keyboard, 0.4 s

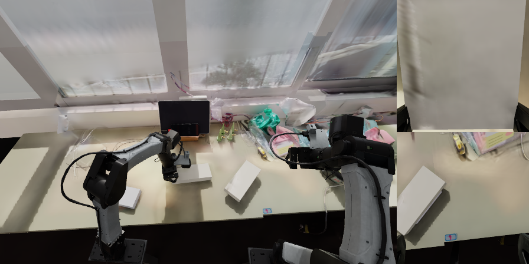R 361 519 312, 1 88 47, 100 1 -4, 98. L -126 773 393, 14 99 -8, 19 -11 -98, 85. Camera 836, 0 76 65, 100 0 0

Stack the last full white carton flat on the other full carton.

L> a46 r6 s21 i5 q39 j1 x11
